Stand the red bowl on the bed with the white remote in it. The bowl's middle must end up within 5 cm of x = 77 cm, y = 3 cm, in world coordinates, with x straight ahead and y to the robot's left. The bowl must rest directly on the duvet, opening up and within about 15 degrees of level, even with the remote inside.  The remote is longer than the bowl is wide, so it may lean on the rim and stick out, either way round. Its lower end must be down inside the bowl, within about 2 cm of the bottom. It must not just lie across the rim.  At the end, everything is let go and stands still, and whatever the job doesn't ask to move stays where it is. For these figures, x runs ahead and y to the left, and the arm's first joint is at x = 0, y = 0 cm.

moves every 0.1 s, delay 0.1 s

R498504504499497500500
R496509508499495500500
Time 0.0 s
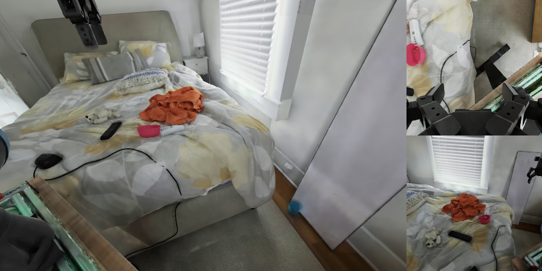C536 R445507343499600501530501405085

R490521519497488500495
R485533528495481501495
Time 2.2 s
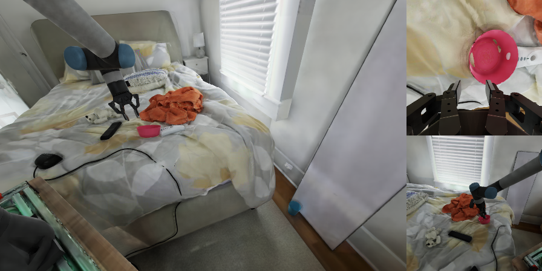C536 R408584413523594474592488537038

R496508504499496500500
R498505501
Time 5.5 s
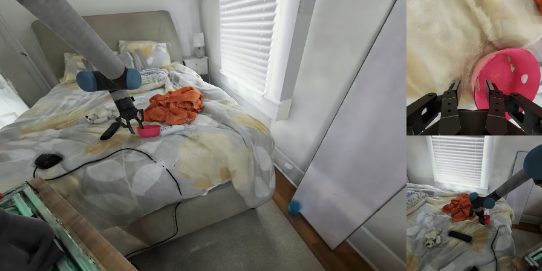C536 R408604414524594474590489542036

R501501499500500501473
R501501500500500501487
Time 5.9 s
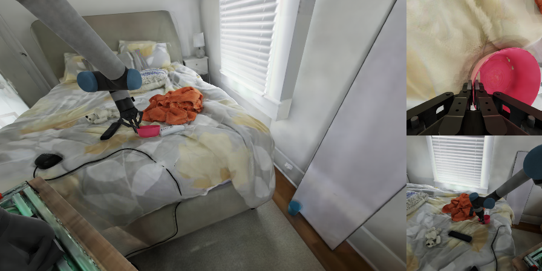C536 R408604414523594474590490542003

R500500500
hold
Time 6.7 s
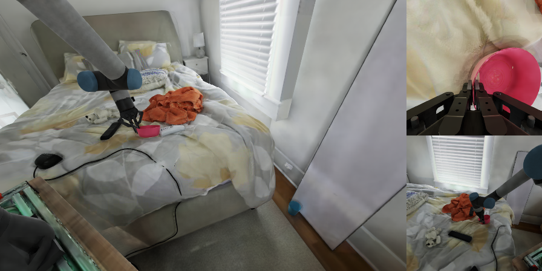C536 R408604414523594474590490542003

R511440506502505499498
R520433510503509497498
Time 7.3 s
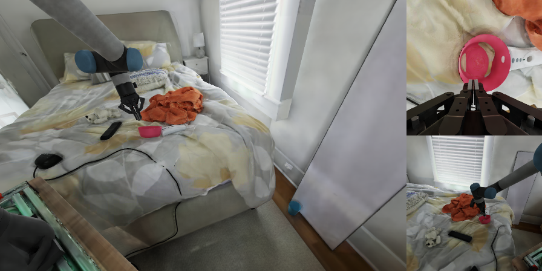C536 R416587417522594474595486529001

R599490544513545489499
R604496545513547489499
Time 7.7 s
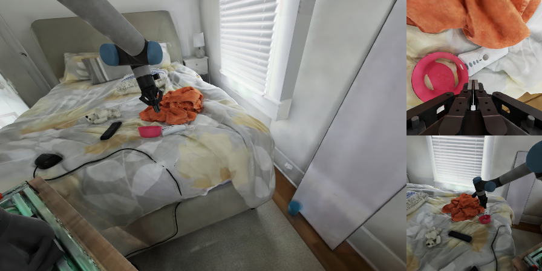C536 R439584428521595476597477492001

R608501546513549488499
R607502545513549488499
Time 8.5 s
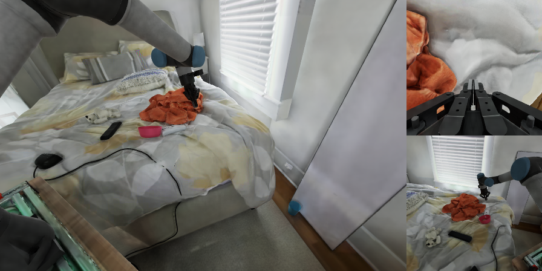C536 R483592446521596479563470429001

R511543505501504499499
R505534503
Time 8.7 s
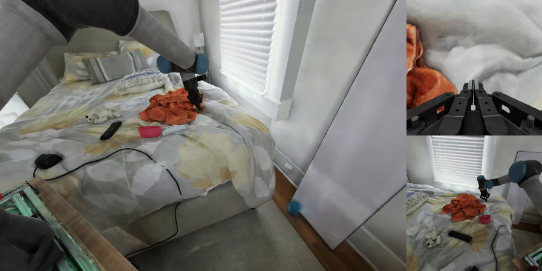C536 R485597447521596479560471426001

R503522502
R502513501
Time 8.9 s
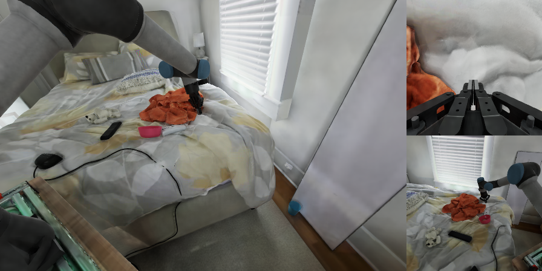C536 R486603448521596479559471425001

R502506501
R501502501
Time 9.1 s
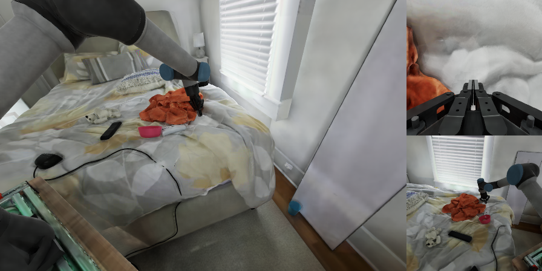C536 R486605448521596479559471425001

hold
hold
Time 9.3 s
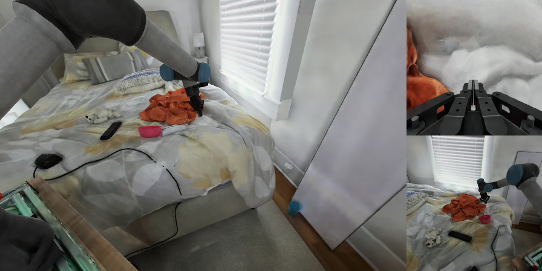C536 R486605448521596479559471425001

hold
R500494501
R500489500
R498473499
R496458499
R488441496500498500499
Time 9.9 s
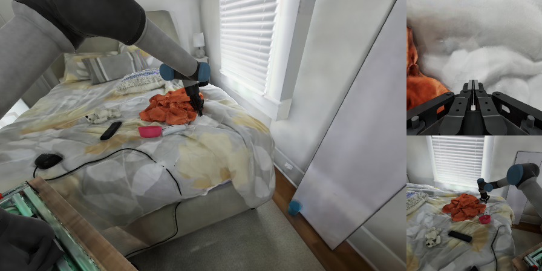C536 R486604448521596479559471425001

R480429493499496501499
R464434487496489503514
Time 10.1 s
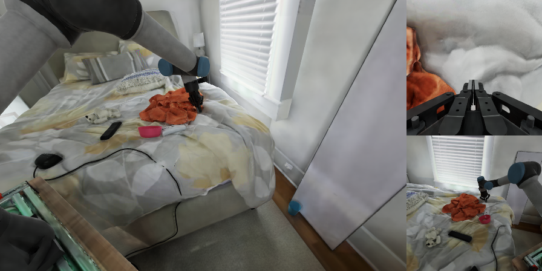C536 R485598448521596479559471425001

R450442482494482504500
R431463475491473507510
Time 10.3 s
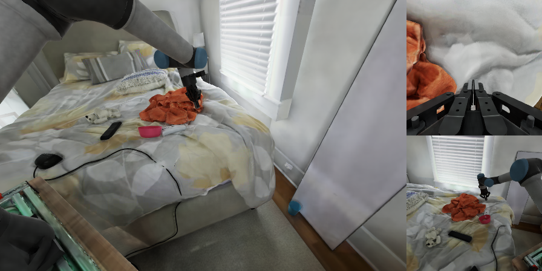C536 R482590446521595479562470427001

R417481470489466509510
R408495466487462510509
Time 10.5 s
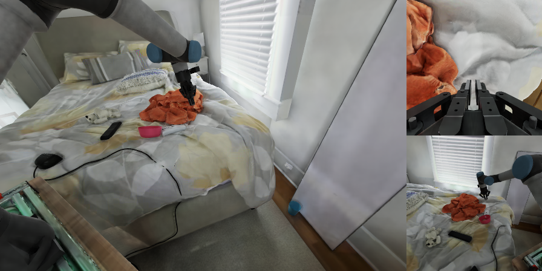C536 R475585444521595478570470435012

R402504463486459511500
R399509462486457511510
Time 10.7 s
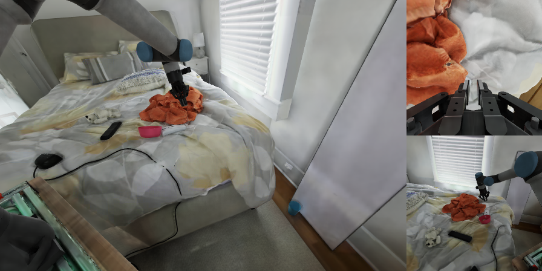C536 R464585440520595475580470448012

R398511461486456511511
R398513461486456511514
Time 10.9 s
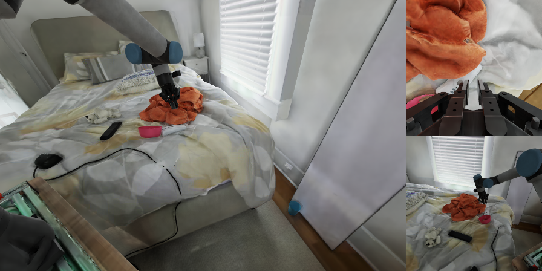C536 R452586436520594473589471465016

R399513461486456511511
R405512464486459511512
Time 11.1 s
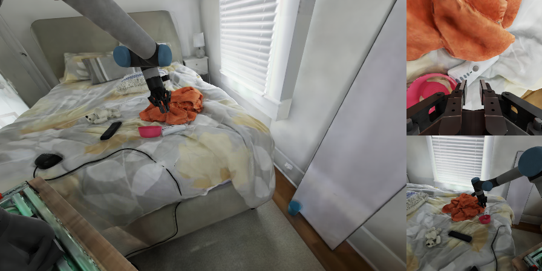C536 R443588432521594472594473479020

R410511466487462510510
R423509471489467509510
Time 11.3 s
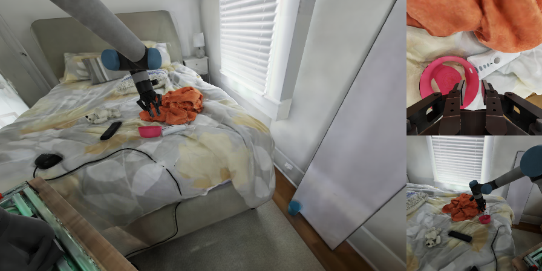C536 R428590427522593470598478502027

R433507474491472508507
R449505480493479506506
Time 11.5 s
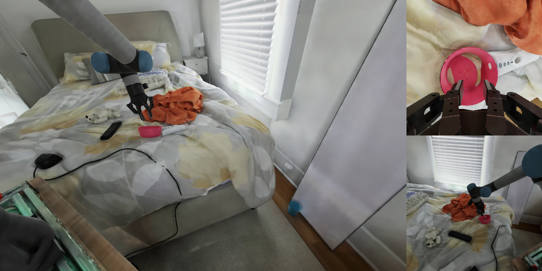C536 R419592423523592468597482518031

R462502485495484504500
R476500490497490503500
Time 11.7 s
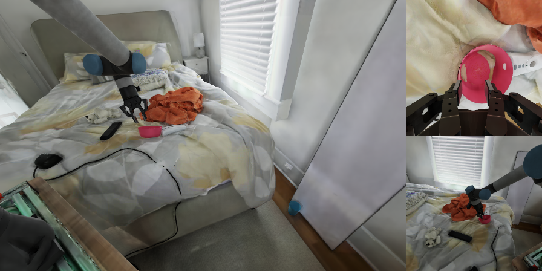C536 R412593420523592467595486528035

R485498494498494502500
R491497496499497501500
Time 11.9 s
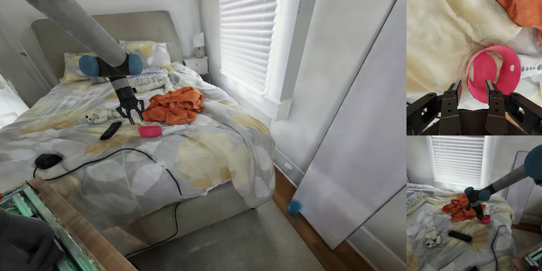C536 R409594419524591467594487532036

R495497498
R497497498
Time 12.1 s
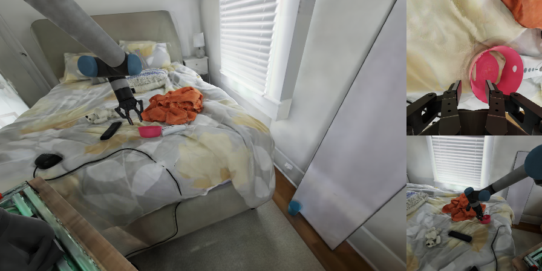C536 R408594419524591467593488534036

R497497498
R498497499
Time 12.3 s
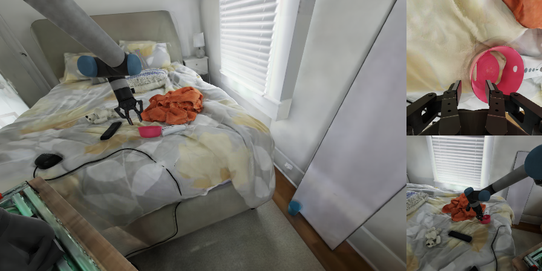C536 R408594419524591467593488534036

R498497499
R499498499
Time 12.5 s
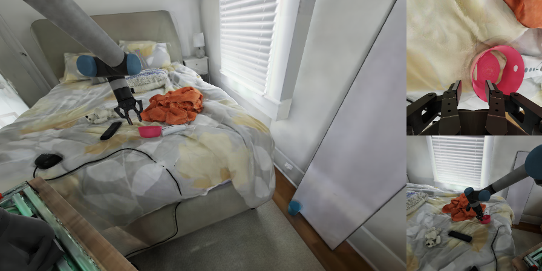C536 R407593419524591467593488534036

hold
hold
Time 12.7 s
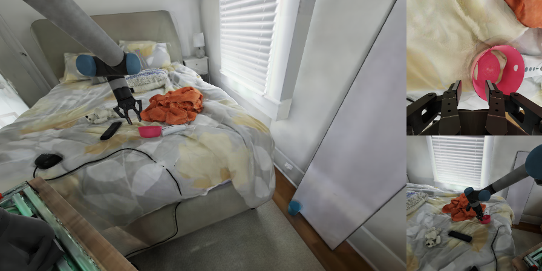C536 R407593418524591467593488534036

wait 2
R502504500
R502508498
R503512497
R504515496
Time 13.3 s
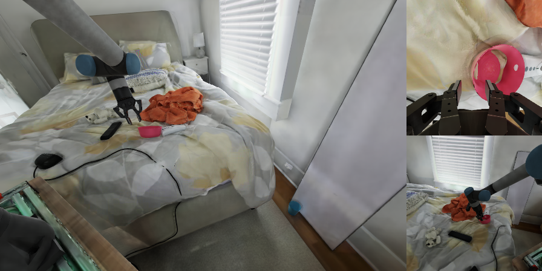C536 R407593418524591467593488534036

R505517496
R505519495
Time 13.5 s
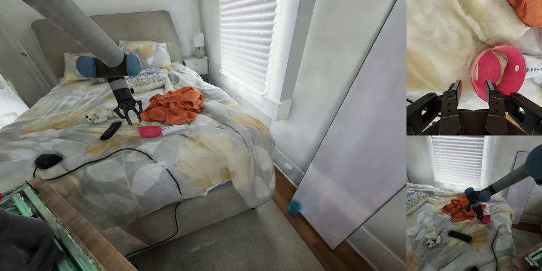C536 R407594418524591467593488534036

R505519495
R505519495499499500500
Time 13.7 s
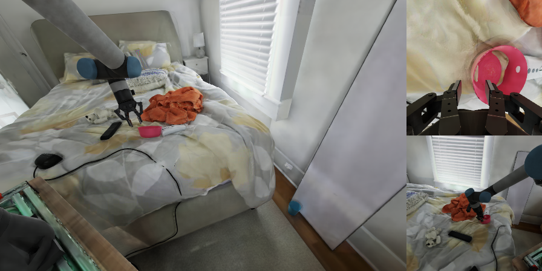C536 R408596417524591467593488534036

R505519495
R505519494
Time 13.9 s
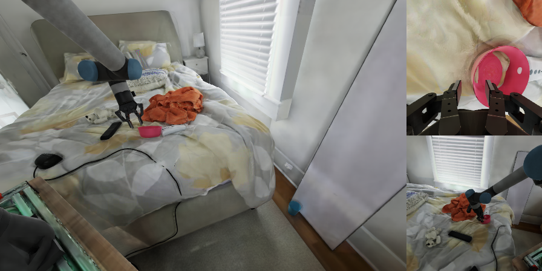C536 R408598417524591467593488535036

R505520494
R505520494
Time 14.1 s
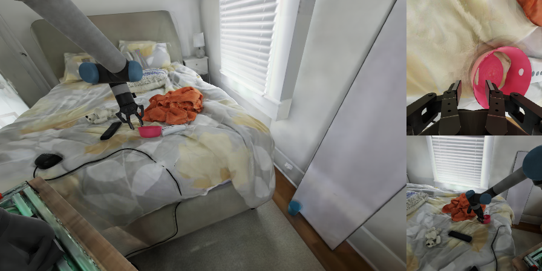C536 R408599416524591467593488535036

R506520494
R505519495
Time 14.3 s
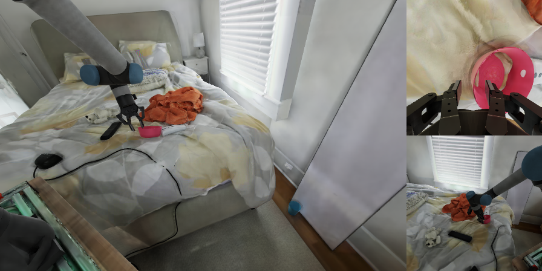C536 R409601416524591467593488535036

R505515496499500500464
R504512497499500500464
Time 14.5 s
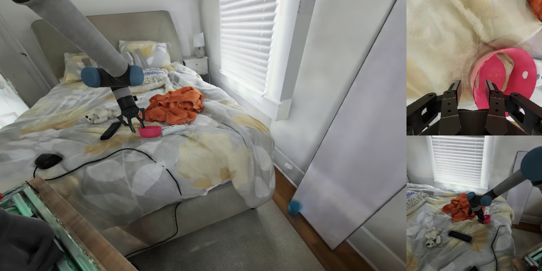C536 R409603415524591467593488535036

R503508498499500500464
R502506498
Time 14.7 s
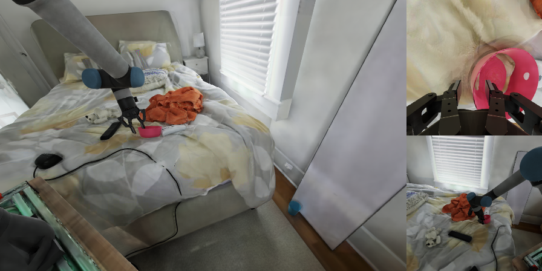C536 R409604415524591467593489535032

R502505498499500500473
R502505498499500500487
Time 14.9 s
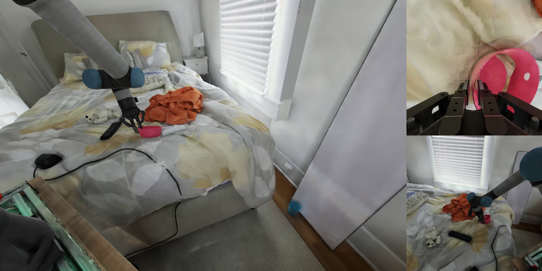C536 R410604415524591467593489535009

R502504499
R502504499
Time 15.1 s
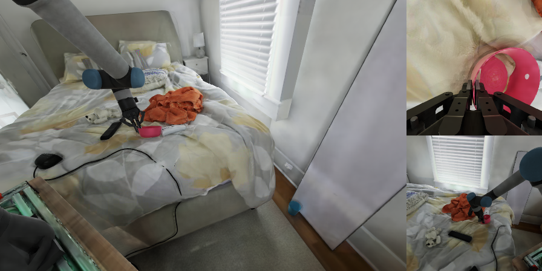C536 R410604415524591467593489536004

R500500500
hold
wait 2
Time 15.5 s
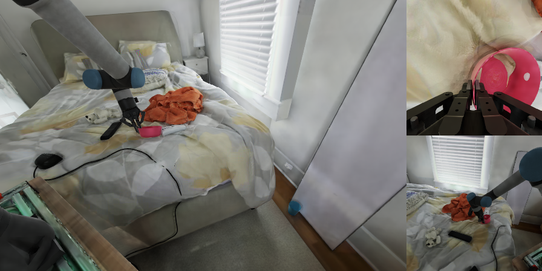C536 R410605415524591467593489536004

R500496500
R500492500
